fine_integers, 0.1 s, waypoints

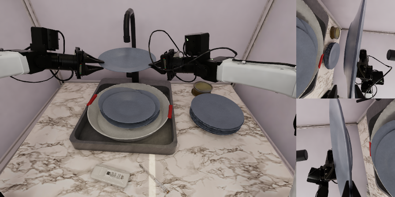R 458 -17 289, 47 84 -26, -14 -22 -97, 3. L 452 186 289, 43 -86 -29, 18 -23 96, 23. Camera -79 1 563, 77 -1 -64, 0 -100 2
45827,-1651,28859,-17803,4767,-3503,286,45213,18561,28884,18076,4860,2816,2342

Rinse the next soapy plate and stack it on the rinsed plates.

45449,-3173,28514,-17928,4770,-3490,0,44912,21711,30086,18095,4915,3278,2416
